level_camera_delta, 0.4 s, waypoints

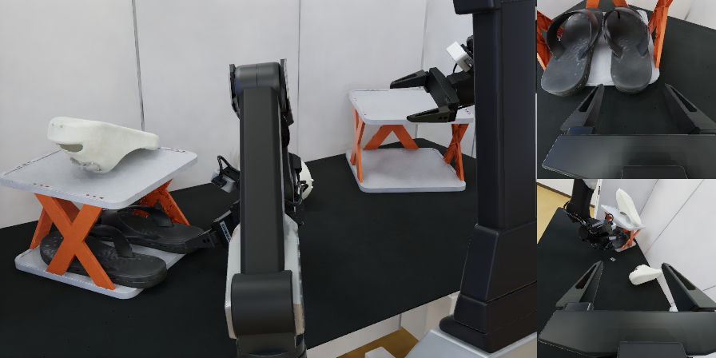R 253 295 1097, -98 13 -18, -21 -41 89, 94. L -117 507 983, -81 43 39, 45 2 89, 94. Camera 553, 0 38 93, 100 1 0

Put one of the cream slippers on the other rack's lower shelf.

R500500500500500500501 L628438572492542475501
